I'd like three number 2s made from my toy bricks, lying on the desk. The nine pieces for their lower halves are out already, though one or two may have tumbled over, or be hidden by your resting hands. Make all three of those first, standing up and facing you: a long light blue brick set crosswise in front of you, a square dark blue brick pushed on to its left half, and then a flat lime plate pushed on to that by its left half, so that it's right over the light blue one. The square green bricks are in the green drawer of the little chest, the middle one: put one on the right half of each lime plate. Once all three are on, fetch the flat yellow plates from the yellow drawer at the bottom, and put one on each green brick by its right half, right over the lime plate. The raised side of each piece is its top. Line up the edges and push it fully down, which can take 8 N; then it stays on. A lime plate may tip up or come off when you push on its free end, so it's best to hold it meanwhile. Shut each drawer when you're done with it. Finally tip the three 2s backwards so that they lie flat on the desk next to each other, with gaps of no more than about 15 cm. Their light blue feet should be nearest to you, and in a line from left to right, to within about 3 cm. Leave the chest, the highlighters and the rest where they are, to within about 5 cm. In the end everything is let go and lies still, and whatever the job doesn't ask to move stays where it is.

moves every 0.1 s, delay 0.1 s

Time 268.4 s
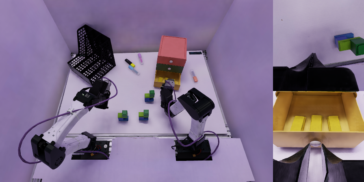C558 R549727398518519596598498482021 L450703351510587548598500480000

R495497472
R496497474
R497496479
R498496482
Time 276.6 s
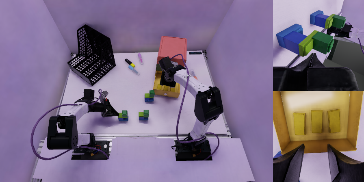C558 R546714392511588546597501476045 L468717343588545515544411510000

R503533498489499501500 L500502502
R504532501492499501500 L500502501
R502526503496498501500 L500502501
R501521506 L500502501
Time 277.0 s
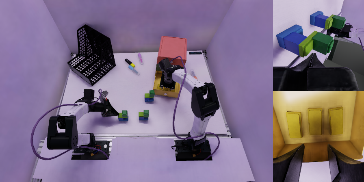C558 R547723392510592538597499475045 L468717344588545516544411510000

R501518504
R502520501
R504521498498498499500
R504519496497498499500
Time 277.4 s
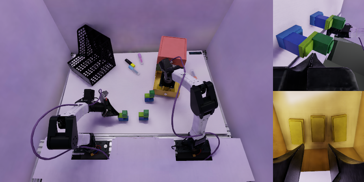C558 R547725395509591540597501475045 L468717344588545516544411510000

R504519495497498499500
R504519496497498499500
R504518495497498499500
R505519495497498499500
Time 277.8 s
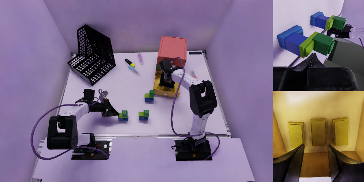C558 R547727396509591540597502475045 L468718344587546516545411510000

R505520495496498499500
R505519495496498499500
R504517494496498499500
R503514493497497499500
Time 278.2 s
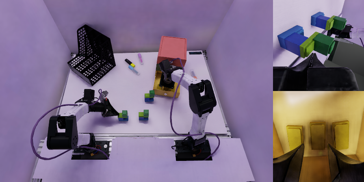C558 R547730397509591540597501474045 L468718344587546516545411511000

R502511492497497499500
R503511492497497499500
R503511491497498499500
R503510492497498499500
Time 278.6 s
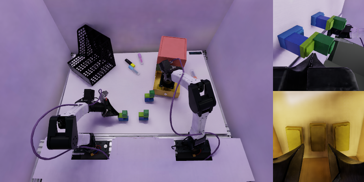C558 R548731397509591539597501475045 L468718344587546516545411511000

R502506495
hold
hold
hold
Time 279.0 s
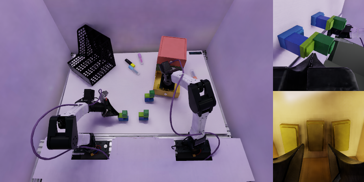C558 R548733395509592538597500477045 L468718344587546516545411511000

hold
hold
R500500499500500500472
R500500499500500500472
R500500500500500500478
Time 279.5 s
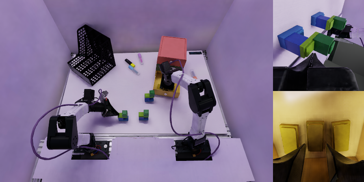C558 R548733395509592538597500477035 L468718344587546516545411511000

R500499500500500500488
R500499500500500500488
R500499500500500500488
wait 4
R500495499
R499490497
R499484495
R498478494
R498472492
R497466491
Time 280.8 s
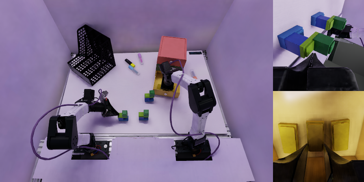C558 R549733394509593536597499477030 L468718344587546516545411510000

R495459494
R493455496504500502490
R493453497505501502490
R493454496504501502490
